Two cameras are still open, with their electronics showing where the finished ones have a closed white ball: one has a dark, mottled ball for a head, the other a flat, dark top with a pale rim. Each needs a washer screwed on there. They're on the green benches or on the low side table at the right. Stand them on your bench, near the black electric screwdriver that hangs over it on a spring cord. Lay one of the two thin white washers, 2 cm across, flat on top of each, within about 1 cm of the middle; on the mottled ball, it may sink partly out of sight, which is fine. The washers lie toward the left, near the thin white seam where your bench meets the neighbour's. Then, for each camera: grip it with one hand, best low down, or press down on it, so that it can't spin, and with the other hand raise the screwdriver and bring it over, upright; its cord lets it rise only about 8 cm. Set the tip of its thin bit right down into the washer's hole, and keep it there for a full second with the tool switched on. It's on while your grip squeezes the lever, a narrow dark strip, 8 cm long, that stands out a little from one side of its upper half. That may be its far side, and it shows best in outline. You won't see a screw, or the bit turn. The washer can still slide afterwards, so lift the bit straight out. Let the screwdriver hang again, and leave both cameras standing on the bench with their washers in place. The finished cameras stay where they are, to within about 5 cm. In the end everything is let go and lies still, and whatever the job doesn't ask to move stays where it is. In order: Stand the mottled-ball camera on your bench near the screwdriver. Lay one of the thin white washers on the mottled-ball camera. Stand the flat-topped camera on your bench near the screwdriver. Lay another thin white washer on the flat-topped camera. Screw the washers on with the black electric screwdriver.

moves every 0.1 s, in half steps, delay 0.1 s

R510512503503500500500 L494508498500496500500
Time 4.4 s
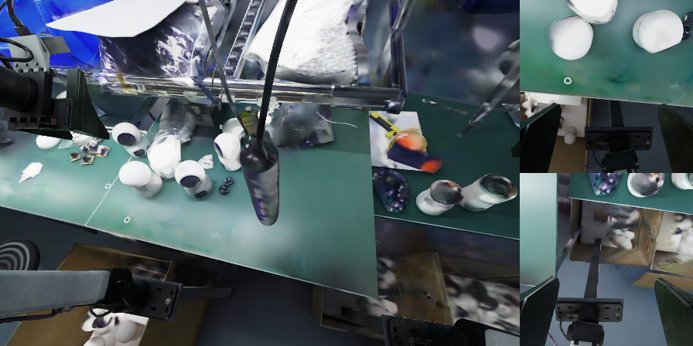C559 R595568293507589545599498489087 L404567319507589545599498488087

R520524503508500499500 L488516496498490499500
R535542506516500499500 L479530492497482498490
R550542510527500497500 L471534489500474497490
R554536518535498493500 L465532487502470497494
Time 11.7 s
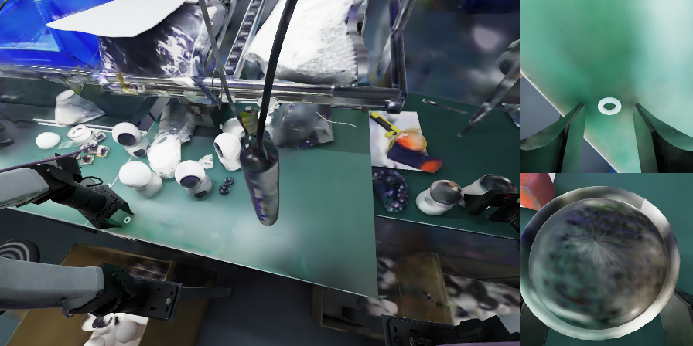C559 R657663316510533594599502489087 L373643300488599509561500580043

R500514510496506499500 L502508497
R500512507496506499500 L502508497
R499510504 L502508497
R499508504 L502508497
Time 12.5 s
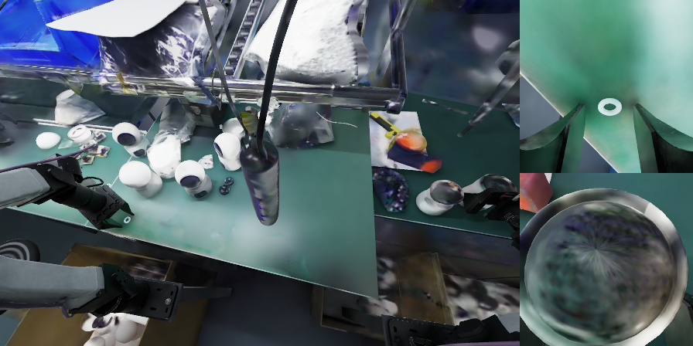C559 R657664317511534593599502487087 L373643300488599509561500580043

L502508497
L502508497
L502508497
L502508497
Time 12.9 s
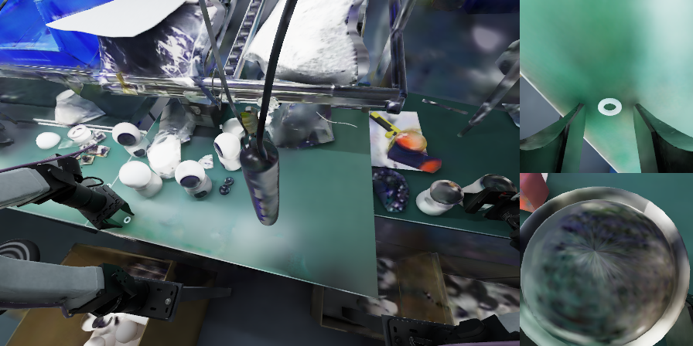C559 R658665317513535593599501486087 L373643300488599509561500580043

L502508497
R497500500502498501460 L502508497498502499467
R498500499500498500460 L502508497498502499467
R498498499500498500460 L502508497498502499480
R498500499500498500460 L504508495497502500491
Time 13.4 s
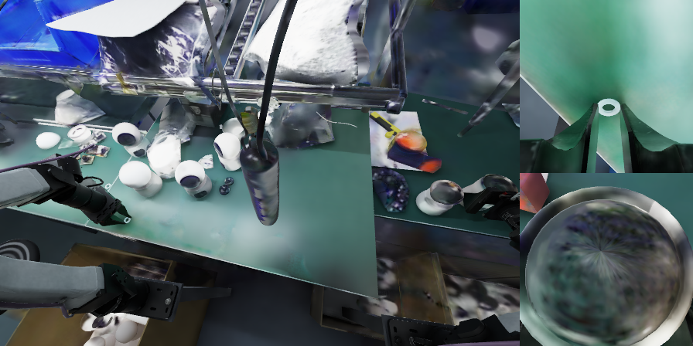C559 R658665317513535593599501486082 L373643300488599509561500580019

R498500499500498500460 L502508497497500500491
L502508497497500500491
L501508496
L501508496
R497486498 L500496500502502501490
R496472495 L496486505506502505490
R492434487500494500490 L492452514516502512490
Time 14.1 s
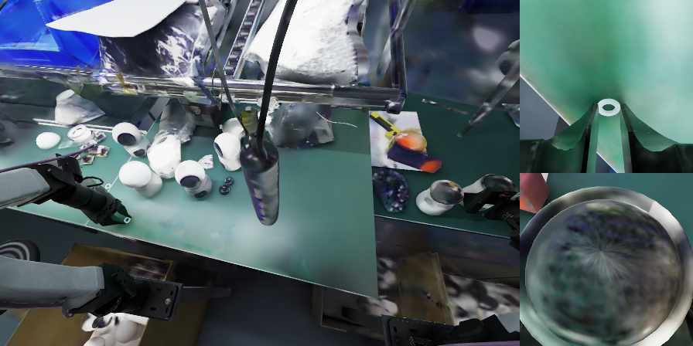C559 R658665317513535593599501486082 L373643300488599509561500580019

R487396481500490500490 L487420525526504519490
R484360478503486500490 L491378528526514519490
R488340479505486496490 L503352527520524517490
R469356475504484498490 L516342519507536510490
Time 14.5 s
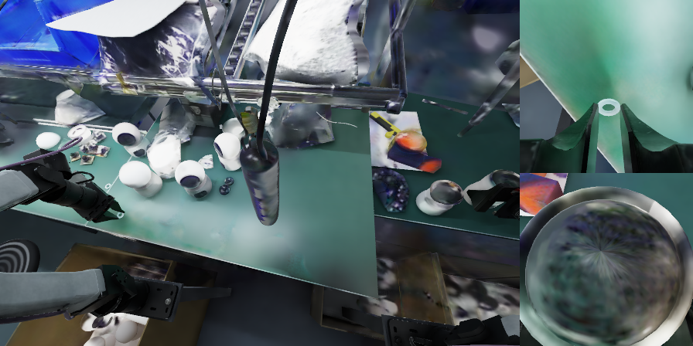C559 R656652316509534593599501490082 L371634303481596519561496579019

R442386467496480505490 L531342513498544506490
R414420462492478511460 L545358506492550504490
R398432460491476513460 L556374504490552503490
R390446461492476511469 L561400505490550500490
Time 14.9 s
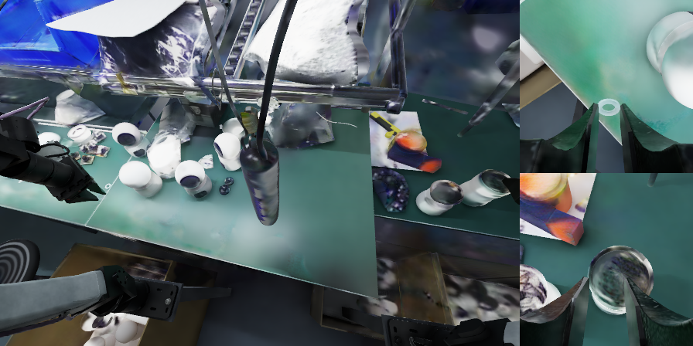C559 R651631314503531595600497498020 L373612309480594526575498566019

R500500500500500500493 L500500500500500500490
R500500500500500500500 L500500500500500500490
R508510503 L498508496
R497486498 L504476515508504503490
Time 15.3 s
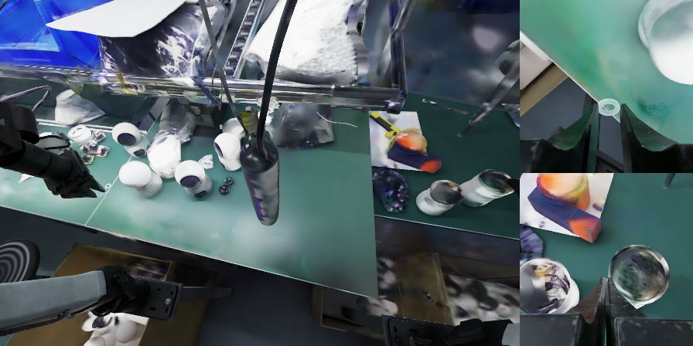C559 R647629312498532595600498503000 L376610308482596523580501560019

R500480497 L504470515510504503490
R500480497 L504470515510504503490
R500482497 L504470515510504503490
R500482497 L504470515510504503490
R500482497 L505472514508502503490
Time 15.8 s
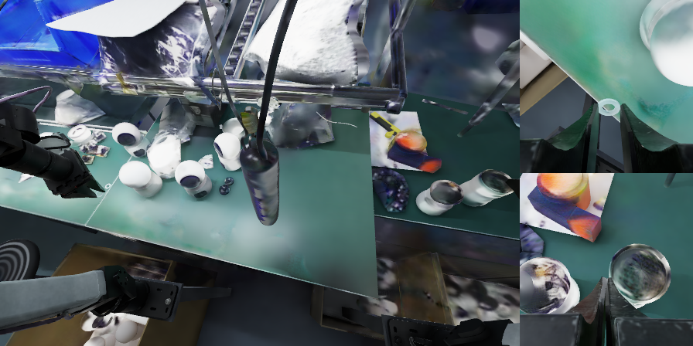C559 R647629312498532595600498503000 L375609309482596523580501560019

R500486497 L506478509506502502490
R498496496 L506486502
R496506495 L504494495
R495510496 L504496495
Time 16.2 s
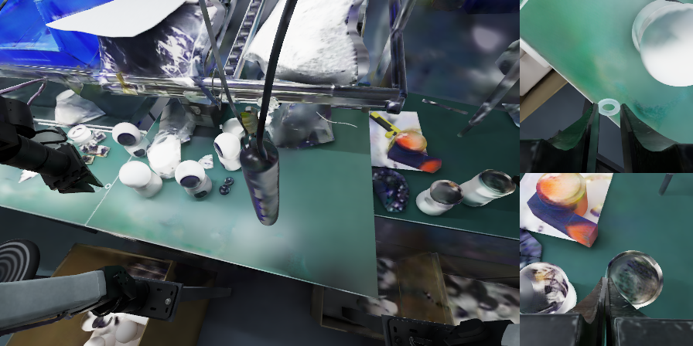C559 R647626312499531595600495503000 L375606311481595527581500559019

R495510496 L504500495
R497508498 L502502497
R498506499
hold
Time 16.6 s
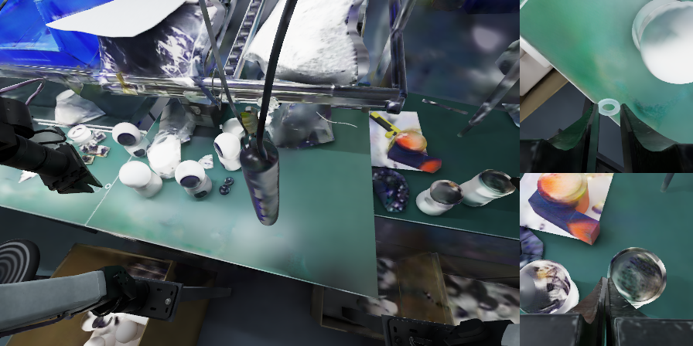C559 R647627312499532595600497502000 L376606310481595527581500559019

hold
hold
R504506498499502502540
R509512494499502502540
R521526488499506504540
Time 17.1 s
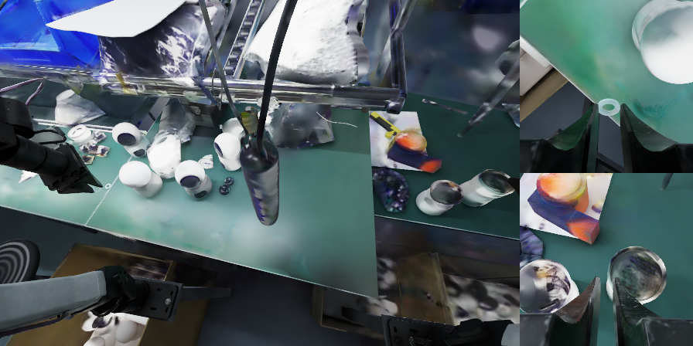C559 R647627312499532595600497502026 L376606310481595526581500559019

R530542483499508504540
R541558478500512507540
R551566475500514507526
R549568481500512503507
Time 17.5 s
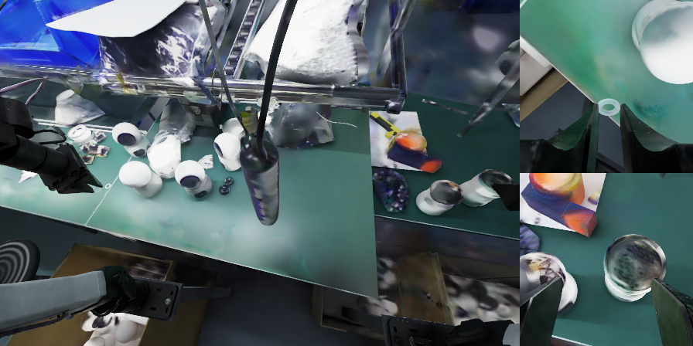C559 R649632309502534594600502498083 L376606310481595526580500559019

R547566487503510500500
R542572501504506495500
R537578510503504492500
R535552513506504489500
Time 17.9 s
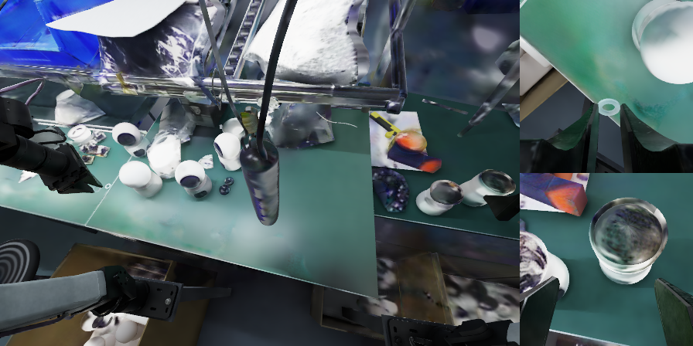C559 R652645306504537593599508493087 L376606310481595526580500559019

R535544526505502486500
R536542536506502485500
R535546550506502485500
R523548559506500489500
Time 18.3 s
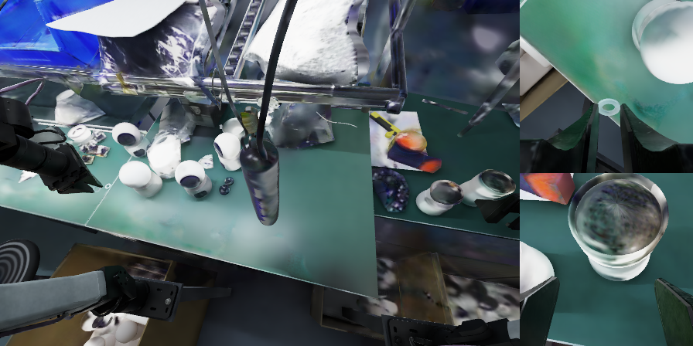C559 R654654308506538592599507491087 L376606310481595526580500559019

R520528550506500489500
R526516546508500489500
R526514542508502489500
R524520542507502490500
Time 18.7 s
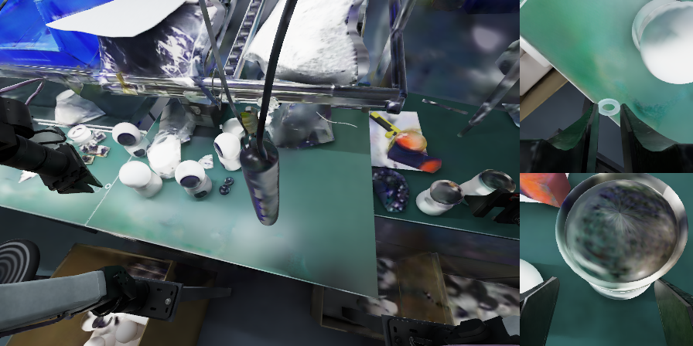C559 R655660314506538593599506491087 L376606310481595526580500559019

R516520536505500494500
R515518533505500494500
R513516529505500494500
R511518528505498494500
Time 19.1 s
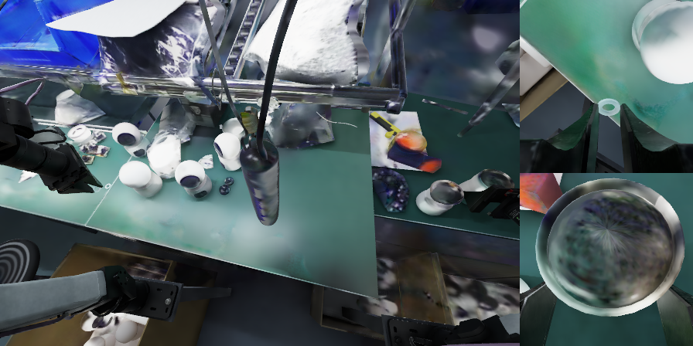C559 R656662318507537593599505491087 L376606310481595526580500559019

R510520527505498494500
R508516526505498494500
R507516525505498494500
R508514523505498494500
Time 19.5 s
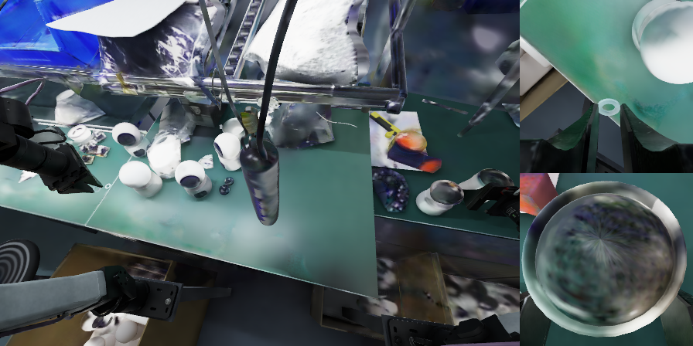C559 R657663320507537592599505490087 L376606310481595526580500559019

R509514522505498494500
R507512518505498494500
R507510515505498494500
R508510513505498494500
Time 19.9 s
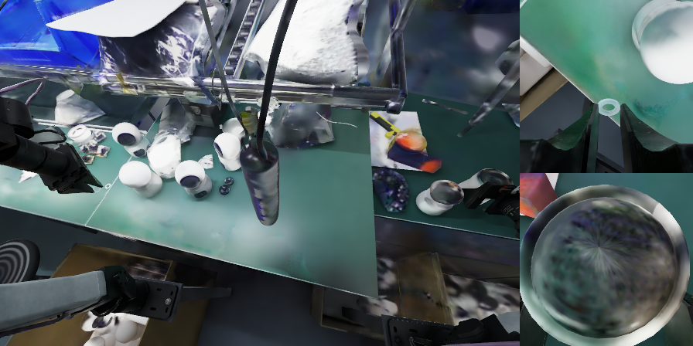C559 R657664321507537593599505491087 L376606310481595526580500559019

R508510513505498494500
R508510513505498494500
R504508511504498495500
R504500508
R505494506
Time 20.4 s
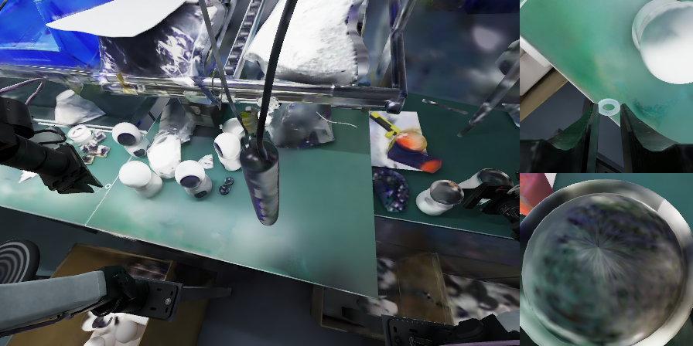C559 R657666322507537593600504491087 L376606310481595526580500559019

R505494504
hold
hold
hold
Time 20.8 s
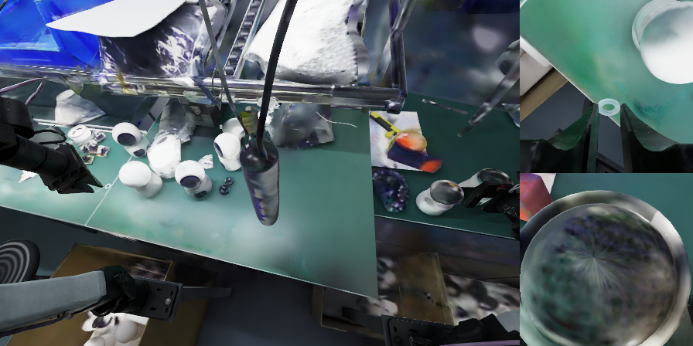C559 R658665323507535593600502491087 L376606310481595526580500559019

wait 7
R498502499499500502460
R498502499499500502460
R498502499499500502460
R498502499499500502460
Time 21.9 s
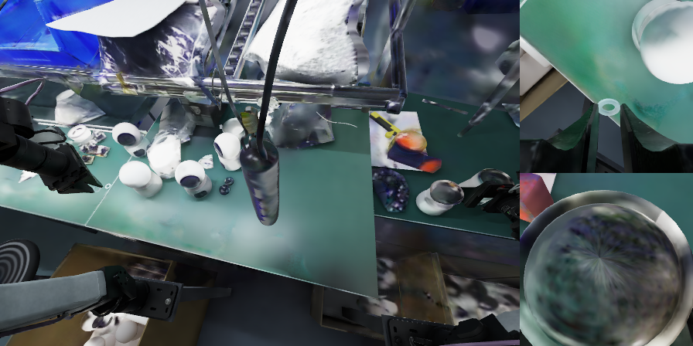C559 R658665323507535593600502491082 L376606310481595526580500559019

R498502499499500502460
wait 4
R498494499
R498486499
R500464497
R498440496
R496414489500498500490
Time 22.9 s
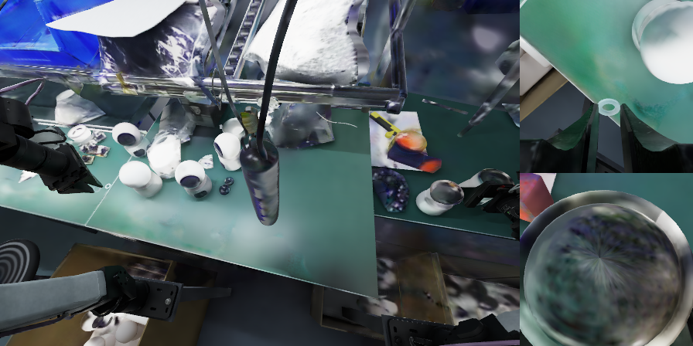C559 R658665323507536593600503491082 L376606310481595526580500559019

R493386485
R498382486506496495490
R493382485508492493490
R485388479506490495490
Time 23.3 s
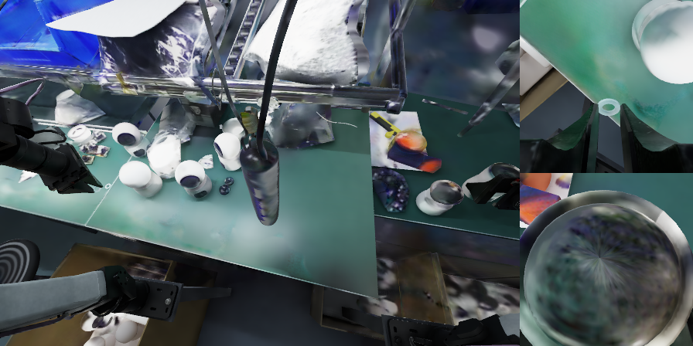C559 R656651322506537593600504492082 L376606310481595526580500559019

R479400472504490498490
R465400470505488496490
R454402468505484496490
R450416470505484496490
